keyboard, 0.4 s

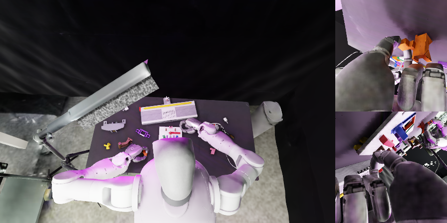R 87 1259 418, -66 74 -14, 21 0 -98, 0, tips -36 -93 190, -39 -97 191, -26 -79 97, -5 -80 91, 14 -85 82. L -156 1272 235, 48 88 -6, 16 -2 99, 15, tips -39 90 190, -40 115 191, -22 83 95, -3 85 90, 15 90 78. Camera 1301, -1 91 40, 100 1 0

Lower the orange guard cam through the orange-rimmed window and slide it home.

L> d26 r18 w17 k3 q1 l5 x15
